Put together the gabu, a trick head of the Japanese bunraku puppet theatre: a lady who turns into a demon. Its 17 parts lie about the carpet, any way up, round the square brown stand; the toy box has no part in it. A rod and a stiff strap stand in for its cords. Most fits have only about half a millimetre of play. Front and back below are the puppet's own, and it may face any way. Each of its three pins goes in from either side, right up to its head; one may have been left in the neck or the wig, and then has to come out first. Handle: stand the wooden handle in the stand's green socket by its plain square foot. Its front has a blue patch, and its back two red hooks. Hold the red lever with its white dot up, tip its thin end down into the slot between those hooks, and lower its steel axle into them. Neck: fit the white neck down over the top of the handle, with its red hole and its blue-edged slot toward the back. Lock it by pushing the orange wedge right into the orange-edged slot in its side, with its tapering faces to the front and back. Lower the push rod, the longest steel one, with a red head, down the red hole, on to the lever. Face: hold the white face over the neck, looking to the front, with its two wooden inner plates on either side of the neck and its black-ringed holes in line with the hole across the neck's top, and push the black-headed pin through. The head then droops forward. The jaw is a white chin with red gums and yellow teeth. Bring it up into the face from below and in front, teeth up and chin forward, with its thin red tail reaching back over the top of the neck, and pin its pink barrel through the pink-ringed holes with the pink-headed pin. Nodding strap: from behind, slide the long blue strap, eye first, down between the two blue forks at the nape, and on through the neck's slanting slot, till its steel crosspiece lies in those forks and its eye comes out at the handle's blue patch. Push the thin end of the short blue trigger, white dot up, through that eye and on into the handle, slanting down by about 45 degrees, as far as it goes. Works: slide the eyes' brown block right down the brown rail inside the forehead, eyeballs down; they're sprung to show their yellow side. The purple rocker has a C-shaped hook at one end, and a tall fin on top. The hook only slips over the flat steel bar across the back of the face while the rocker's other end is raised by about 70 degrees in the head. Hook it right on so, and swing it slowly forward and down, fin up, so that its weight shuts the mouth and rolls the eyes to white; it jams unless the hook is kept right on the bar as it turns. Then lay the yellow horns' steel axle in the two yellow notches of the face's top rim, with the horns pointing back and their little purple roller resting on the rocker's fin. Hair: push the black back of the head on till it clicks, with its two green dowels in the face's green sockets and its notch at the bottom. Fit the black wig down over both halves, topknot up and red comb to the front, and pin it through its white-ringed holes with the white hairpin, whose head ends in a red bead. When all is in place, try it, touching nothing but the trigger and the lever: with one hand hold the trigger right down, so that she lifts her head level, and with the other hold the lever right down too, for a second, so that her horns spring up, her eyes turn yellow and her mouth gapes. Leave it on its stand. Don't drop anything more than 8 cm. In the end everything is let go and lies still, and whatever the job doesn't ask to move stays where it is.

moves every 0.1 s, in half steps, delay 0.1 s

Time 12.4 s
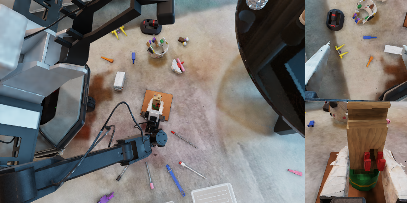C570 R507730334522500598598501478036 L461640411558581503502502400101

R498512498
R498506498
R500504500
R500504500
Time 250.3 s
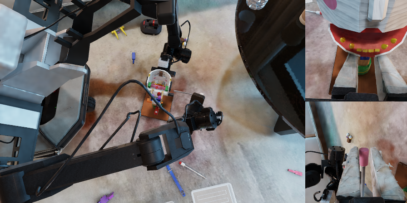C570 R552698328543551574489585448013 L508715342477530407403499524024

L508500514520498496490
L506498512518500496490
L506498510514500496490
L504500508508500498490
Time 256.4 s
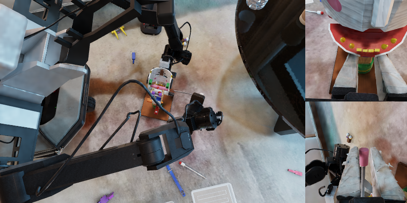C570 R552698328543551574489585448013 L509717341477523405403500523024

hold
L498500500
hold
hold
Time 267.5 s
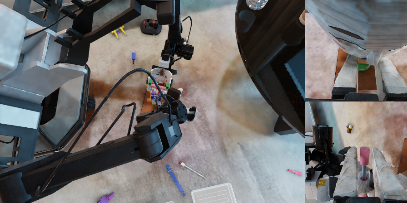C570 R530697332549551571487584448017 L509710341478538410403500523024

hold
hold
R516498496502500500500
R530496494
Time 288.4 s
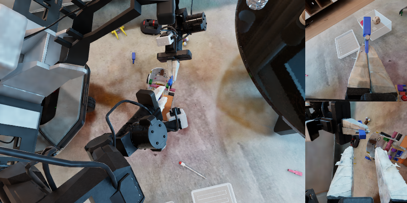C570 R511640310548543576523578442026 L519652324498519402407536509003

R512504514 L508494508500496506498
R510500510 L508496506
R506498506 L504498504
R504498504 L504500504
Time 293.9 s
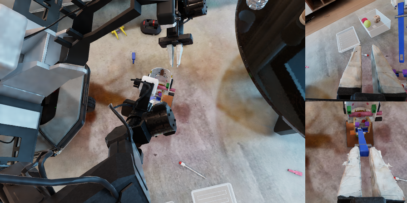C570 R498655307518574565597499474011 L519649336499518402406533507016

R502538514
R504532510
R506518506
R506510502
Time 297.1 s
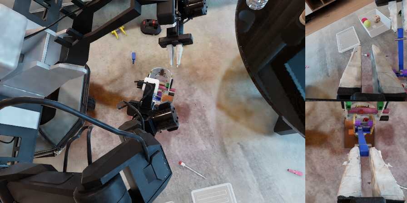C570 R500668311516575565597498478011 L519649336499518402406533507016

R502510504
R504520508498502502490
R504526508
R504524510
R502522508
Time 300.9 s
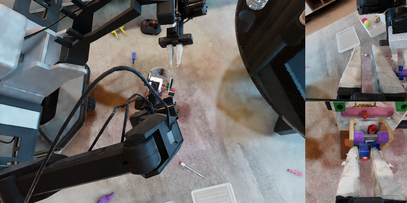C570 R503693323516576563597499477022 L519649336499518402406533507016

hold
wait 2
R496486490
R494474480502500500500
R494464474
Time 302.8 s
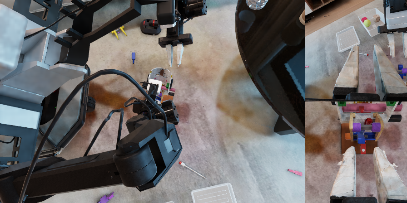C570 R502686318516575564597498477022 L519651338499520402406532508028

L467584550528492510500
L457602566534490512500
L451612575538490512500
L443614583540490514500
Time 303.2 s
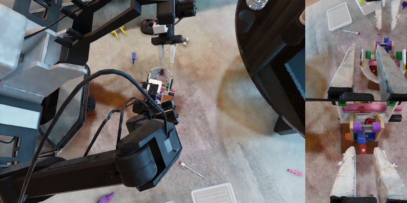C570 R502686318516575564597498477022 L512669350504542409404525508029

L441610585538490514500
L441606589538490512500
L439604593540490512500
L437598597540490512500
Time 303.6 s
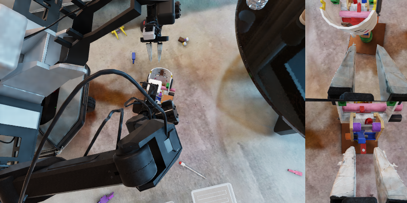C570 R502686318516575564597498477022 L501690367506565424402517507029

L437594599540490512500
L437592601540490512500
L435588601540490512500
L431584603540490512500
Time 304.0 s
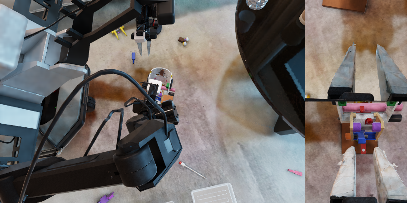C570 R502686318516575564597498477022 L489709387506584447400509503029

L429582605540490512500
L433580595536490512500
L439578583532490512500
L462570542518494508500
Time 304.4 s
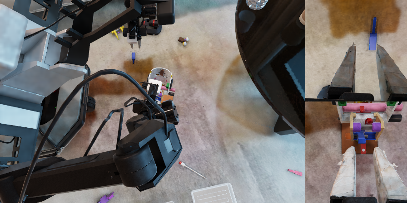C570 R502686318516575564597498477022 L477724406502596471400502499029

L482564504506498504500
L500546490
L502530488
L502518494
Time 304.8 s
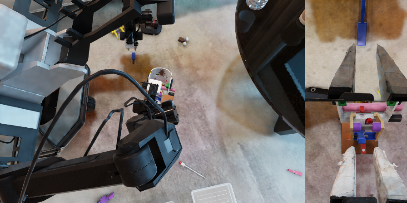C570 R502686318516575564597498477022 L474734407500596473400499498029

L502512496
L500508496
L502504496
L502502496
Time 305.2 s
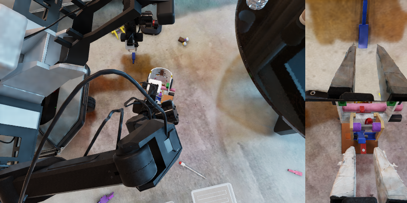C570 R502686318516575564597498477022 L474735406500596473400500498029

hold
hold
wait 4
L500514496496500500500
L500526494492500500500
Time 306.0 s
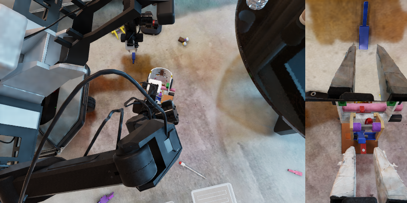C570 R502686318516575564597498477022 L475735406501596473400500498029

L500538492
L498544492
L498534492
L496524492
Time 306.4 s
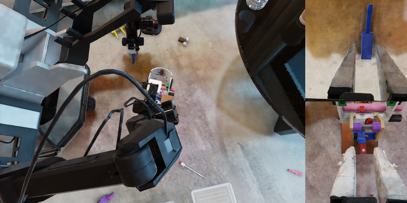C570 R502686318516575564597498477022 L475743404501595470400500498029

L498514496
L502508496
L498504498500500502471
L498500500500500502471
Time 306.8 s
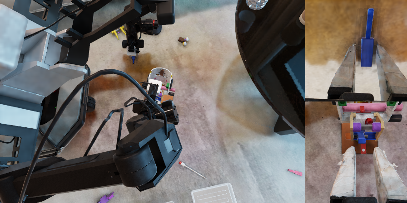C570 R502686318516575564597498477022 L475745403501595470400500498016

L498500500500500500485
L498500500500500500486
L498500500500500500486
L498500500500500500486
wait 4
R486498504508496500500 L500486500
R474494510518494502500 L500470500
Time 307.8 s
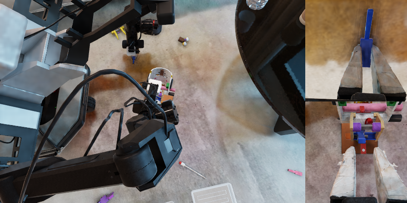C570 R501686319516574566598499478022 L475745403501595470400500498015

R444488517536486506500 L500448482494500502490
R418484519548480507500 L508432462490498500490
R400482511552478509500 L507420428482498502490
R396478507556476509500 L503414402476498506490
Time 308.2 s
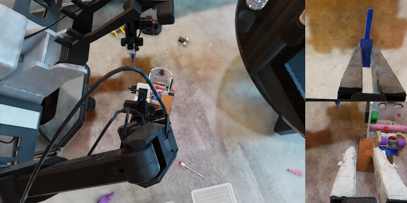C570 R487681323503547588599507493022 L475733397500594465400498496015

R428492521538484508500 L505410394472498506490
R460510536518494506500 L503408394472498506490
R484508540508498502500 L501410396474498504490
R494506534 L501408394472498504490
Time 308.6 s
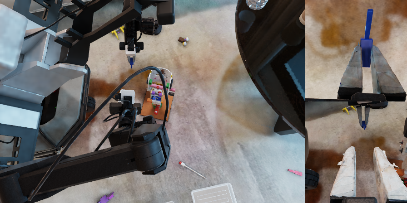C570 R476681328493530595599513503022 L475716376497586449400492494015

R502504522 L501406396472498504490
R504502516 L503406398472500504490
R502500510 L497416410474502504490
R502500508 L495426420476504502490
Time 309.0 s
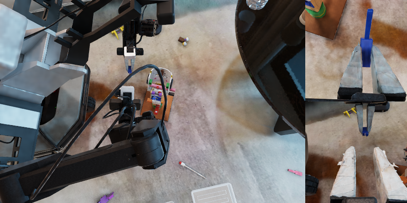C570 R476681330493530595599512503022 L476699356495575434401488494015

R502500506 L495444442482504502490
R502500506 L498456456484502502490
R502498506 L500472474490500502490
R502498506 L498482482494502500490
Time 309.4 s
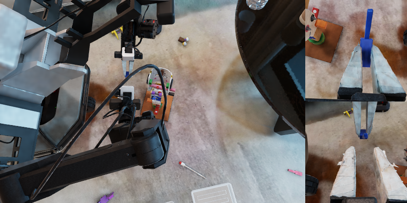C570 R476681331493530595599512503022 L475691347493568427401486496015

R502498504 L500488488
L500490492
L502492496
L502496500
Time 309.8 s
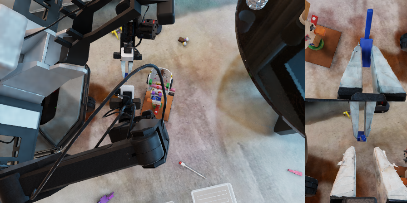C570 R476681331494530595599512503022 L474689345492566426401485498015

hold
hold
R498506512502500500500
R496512524506502502500
R492516538
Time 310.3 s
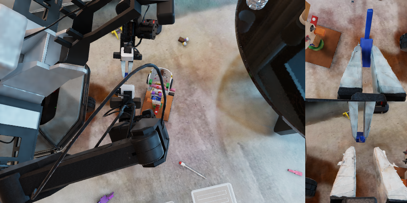C570 R477682333495528596599512502022 L474689345492566426401485498015

R492518542
R496510534
R498506522
R498504512
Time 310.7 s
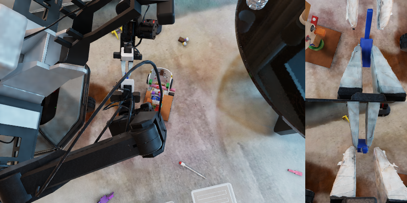C570 R476684340495527596599512502022 L474689345492566426401485498015

R498502508
R498502504500500500479
R498500502500500500479
R498500500500500502492
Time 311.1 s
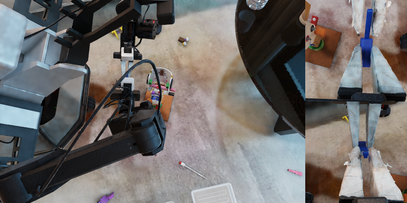C570 R475685341495527596599512502005 L474689345492566426401485498015

hold
hold
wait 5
L500500500498500500516
L500500500498500500516
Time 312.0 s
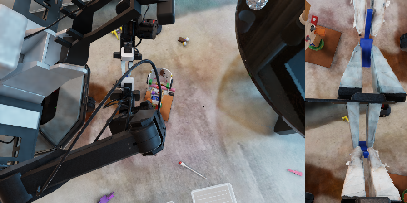C570 R475685341495527596599513502005 L474689345492566425401485498017

L498500500500500500512
hold
hold
hold
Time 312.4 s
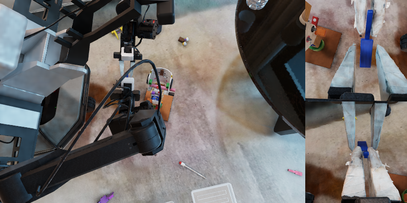C570 R475685341495527596599513502005 L475689345492566425401486498029

hold
L500492512
L502482524
L506464544
L507452558
R504496502504498490496 L505462548502484524500
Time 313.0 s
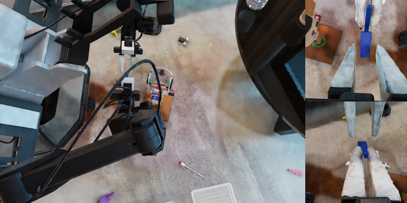C570 R475685341495527596599513502005 L475683352492565425401485498029

R506492502506494482496 L500478532505468550500
R512484504510490468496 L498490520503466558494
R516480504512488456496 L500492516503466558494
R522472504515488444496 L502490514505466560500
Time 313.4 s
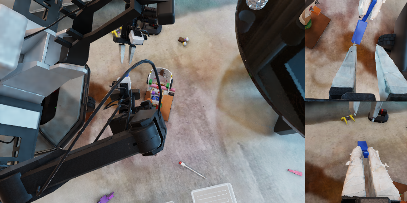C570 R476683342493523597599491509005 L474679357484562423418448475025

R522468504519486438496 L502488512503468560500
R522468504519486436496 L504488510503468558500
R524468504519488434496 L502490510505468560500
R524468502519490436496 L504490508507468560500
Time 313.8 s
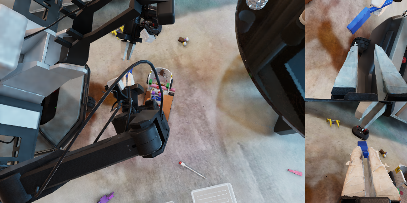C570 R479676343491513599582444515005 L474676358476555420457420458024

R524468500519492436496 L506488508507468562500
R522472500517494440496 L506486508505470562500
R520474500515496446496 L508488508505470562500
R516480498512496460496 L512488508507470562500
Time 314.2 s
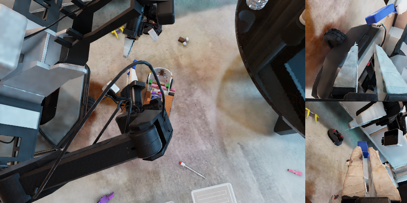C570 R482670344489504599548413509005 L475673359472546416508413451024

R512484498510498472496 L512488508507472562500
R510490498506500480496 L516488508507472562500
R508496498504500486496 L516488508507472562500
R510496496502500492496 L518488508507474562500
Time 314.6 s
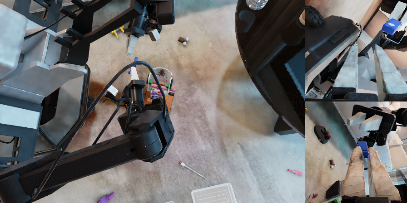C570 R483668344487501599534406506005 L478669361471536411556431454024

R510498496 L520490508507474564500
R508500496 L524490508507474564500
R506502498 L524492508505474564500
R506502498 L526492508505474564500
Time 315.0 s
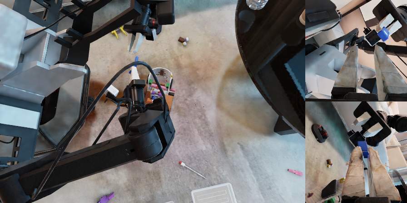C570 R484667344487501599533406505005 L482667362473527408586463464024

R504502498 L526496510507476566500
L528496508505478566500
L530498506505478564500
L520504492503484548500
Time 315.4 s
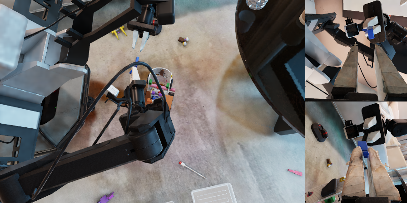C570 R484668343488501599533406505005 L488665363478518404597517482024

L510504478500492532500
L500504472498498514500
L494502472
L492500480
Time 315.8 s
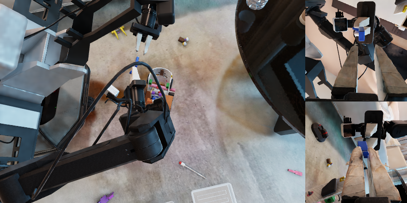C570 R484668343488501599533406505005 L490667359480515403594531486024

L494498486
L496498490
L496500494
L496500496
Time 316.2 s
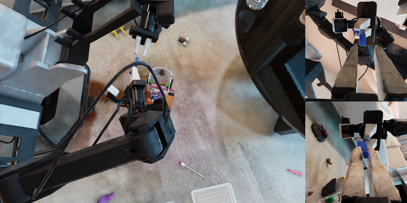C570 R484668343488501599533406505005 L489667357480514403594531485024

hold
hold
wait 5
L500500494
L498502490
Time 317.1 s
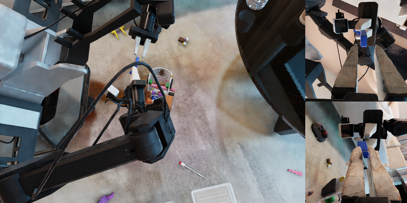C570 R484668343488501599533406505006 L489667356480515403594531485024

L492502476
L488504466500498500500
L488502464
L488504466
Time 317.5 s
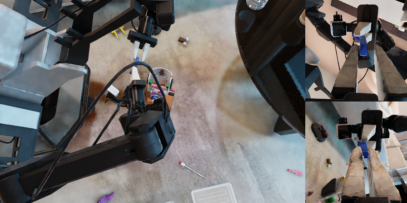C570 R484668343488501599533406505006 L487668351481515403594532486024

L492504476
L494502484
L496502490
L498502492
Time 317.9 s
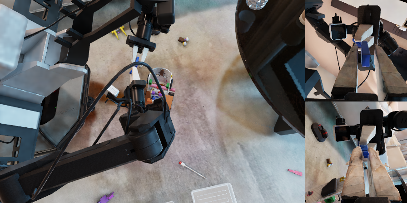C570 R484668343488501599533406505006 L487668347481515403594530486024

L498502496500500502476
L498502500500500502476
L498502500500500500490
L500502500500500500493
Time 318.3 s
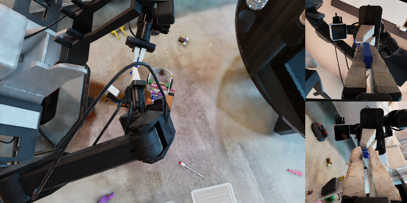C570 R484668343488501599533406505006 L486668346481515403594531486008

L500502500500500500493
L500502500500500500493
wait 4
R500498500502500498516
R500498500502500498516
R502500500500500500511
hold
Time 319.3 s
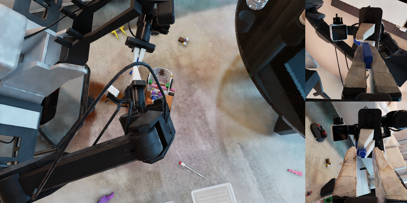C570 R484667343488501599533406505020 L486668346481514403594532486009

hold
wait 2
R500500488
R500502476
R504502456
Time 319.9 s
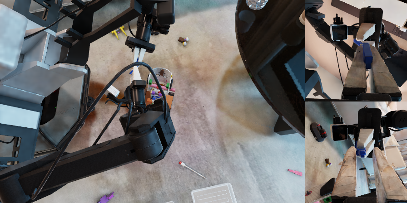C570 R484667342488500599532405504020 L486668346481514403594532486009

R505502444
R505502452 L502506510500500492493
R506502464 L506512518500500484493
R500500480 L512528536502500470493
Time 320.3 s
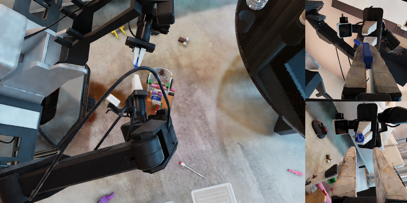C570 R486667333488500599531405504020 L486669348481516403596526486009

R498500490 L517540546504500456493
R498500496 L521552552503500446493
L523554552503502438493
L524556544503504436493
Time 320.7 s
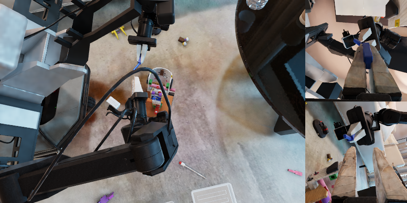C570 R486667332488501599532405505020 L490678357487523404598485484009

L526554538501506436493
L528552528501508436493
L528552522501510436493
L530552512501512436493
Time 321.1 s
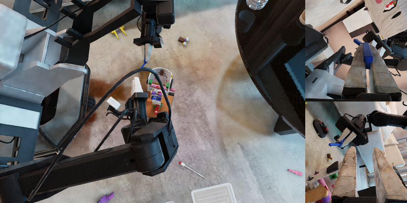C570 R486668332488501599532405505020 L495688362494528404577441478009

L532554506501512436493
L534550494499512434493
L534548486499512434493
L536548478499514434493
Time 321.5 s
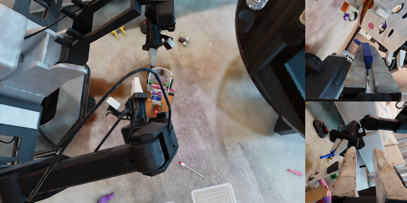C570 R486668332488501599532405505020 L502698362500529404538412473009

L538546468499514436493
L534542460497510446493
L528538456497508454493
L510536458498504474493
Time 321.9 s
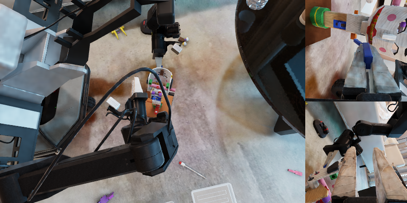C570 R486668332488501599532405505020 L509706355504528404497404472009

L500534462498502492493
L494526472
L496516478
L496510486
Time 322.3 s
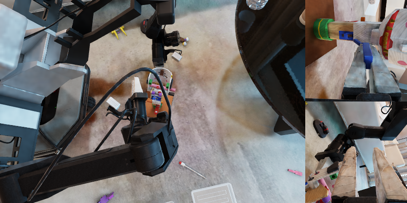C570 R486668332488501599532405505020 L508712350504528404493404472009

L498506490
L500502496
hold
hold
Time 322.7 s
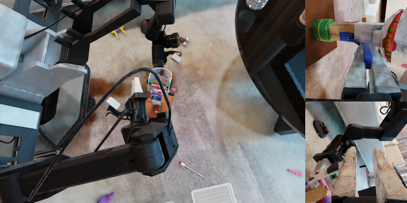C570 R486668332488501599532405505020 L508712349504527404493404472009

hold
L498504494
L498508492500502498493
L498510490
L498510490
L498506492
